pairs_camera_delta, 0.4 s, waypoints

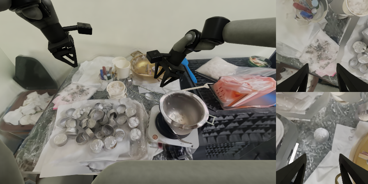R 87 -47 549, -43 71 55, -36 -70 62, 51. L -235 -114 499, 18 62 76, 39 67 -64, 43. Base. Camera 450, 0 -70 -72

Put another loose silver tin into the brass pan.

R: position x=-30 y=+45 z=+25 rotation rx=+1.6 ry=+0.2 rz=-0.5 grip=+1 | L: position x=+0 y=+0 z=+0 rotation rx=+0.2 ry=+0.1 rz=+0.1 grip=-1 | base forward=+0 left=+0 turn_left=+0.0
